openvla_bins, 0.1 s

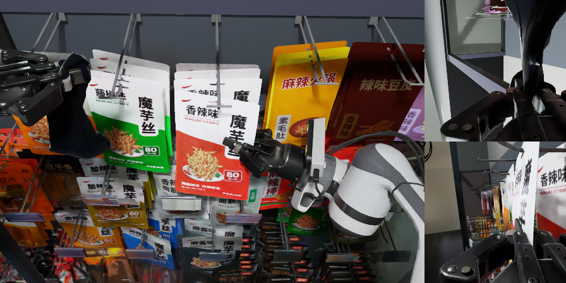R 37 -3 835, -94 -34 -2, 23 -66 72, 8. L -175 -90 524, 87 -28 40, -47 -68 56, 10. Camera 1326, 2 -65 -76

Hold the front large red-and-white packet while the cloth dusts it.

128 129 125 126 128 127 21 128 128 128 128 128 128 0
